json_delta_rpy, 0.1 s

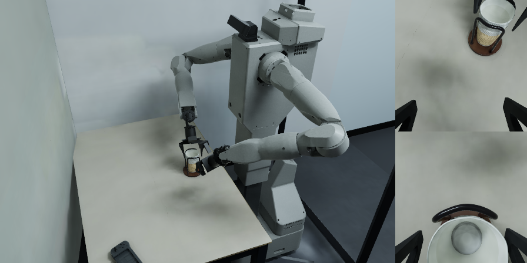R 393 47 116, 9 56 -82, 97 -22 -5, 88. L 406 243 196, 22 -63 -75, -95 -32 0, 89. Camera 909 1486 1315, -29 -77 -56, -94 35 0

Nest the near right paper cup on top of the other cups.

{"right": {"position": {"x": -2.3, "y": -4.7, "z": 9.7}, "rotation": {"roll": 0.3, "pitch": -0.1, "yaw": 0.1}, "grip": 1.00}, "left": {"grip": 1.00}}
